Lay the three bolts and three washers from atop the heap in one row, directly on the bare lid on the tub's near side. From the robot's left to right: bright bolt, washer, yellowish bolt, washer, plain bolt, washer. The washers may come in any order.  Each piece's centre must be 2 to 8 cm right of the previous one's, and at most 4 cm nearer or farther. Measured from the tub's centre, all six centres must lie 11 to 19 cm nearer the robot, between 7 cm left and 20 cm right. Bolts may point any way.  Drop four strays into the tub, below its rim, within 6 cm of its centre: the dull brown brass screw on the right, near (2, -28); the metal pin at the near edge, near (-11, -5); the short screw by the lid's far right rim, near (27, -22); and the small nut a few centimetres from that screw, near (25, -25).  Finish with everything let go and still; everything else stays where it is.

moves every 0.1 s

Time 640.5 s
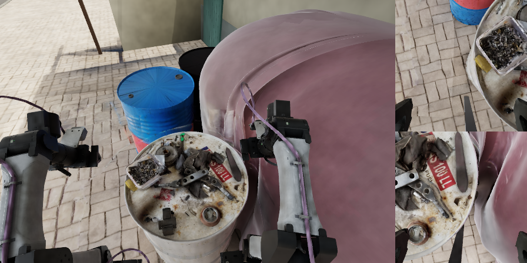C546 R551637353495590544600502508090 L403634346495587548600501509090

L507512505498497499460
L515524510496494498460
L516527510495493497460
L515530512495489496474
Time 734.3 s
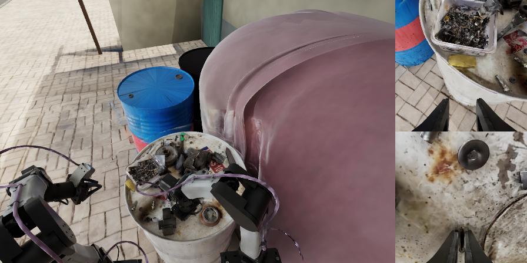C546 R486709328496600504570500572004 L401671343550567554576494436023

R500494500500500500495
R500495500
R500495500
R500494500
R500494500500500500507
R500495500
R500494500
R500494500
R500495500
R500495500
R500494500
R500494500
R500495500
R500494500
R500494500
R500495500
R500495500
R500495500
R500495500
R500494500
R500495500
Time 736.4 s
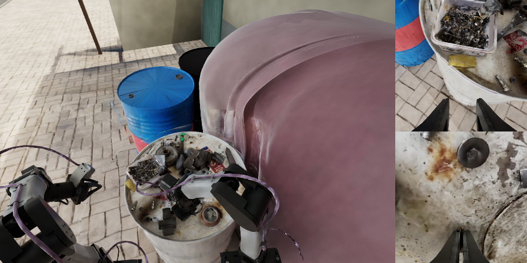C546 R486708328497600504570500572002 L401671343550567554576495436023

R499495501
R499495501
R499495501
R499496501
R499496501
R499496501
R499496501
R499496501
R499476501502500502500
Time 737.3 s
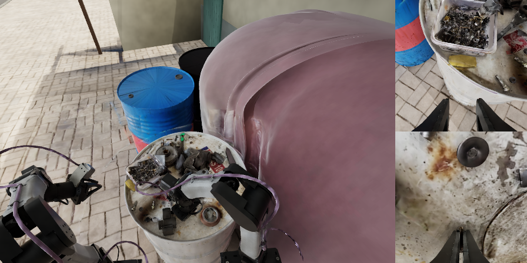C546 R486708328497600503570499572002 L401671343550567554576495436023

R499456501503500504500
R498438502504500506500
R499431501504501506500
R493442507502501503500
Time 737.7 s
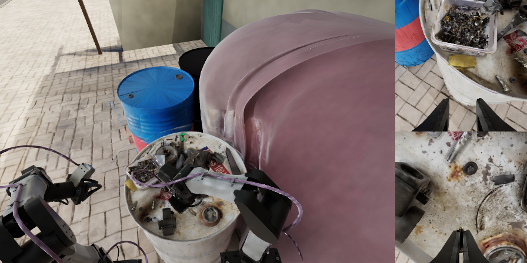C546 R483688330488599510570501572002 L401671343550567554576495436023

R486453514501501502500
R478475521500501501500
R475493524500500500500
R476507525499501499500
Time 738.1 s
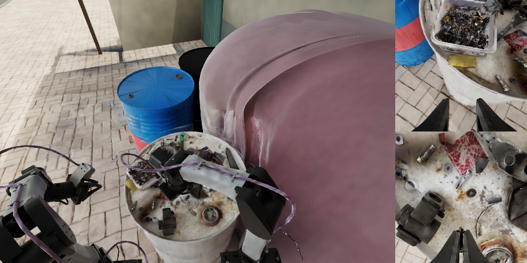C546 R474678337484598513570502571002 L401671343550567554576495436023

R475508527500501500500
R471504531502500502500
R469502532503500503500
R468503533503500504500
